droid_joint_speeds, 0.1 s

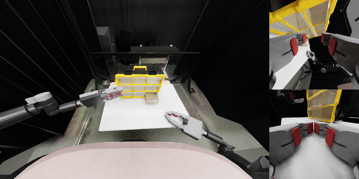R joints -107 71 -84 45 -54 86 -147, 360 -285 20, 56 83 -8, 83 -56 -1, 11. L joints -106 -36 139 -107 -157 22 39, 459 98 223, 44 -90 -9, -24 -21 95, 61. Torso joints 21. Base. Camera 78 -1 675, 66 -1 -75, -1 -100 0

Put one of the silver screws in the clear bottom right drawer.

[-0.06, 0.00, 0.03, 0.18, -0.03, -0.08, 0.03, 0.92, 0.00, 0.00, 0.00, 0.00, 0.00, 0.00, 0.00, 0.43, 0.000, 0.000, 0.000, 0.00]
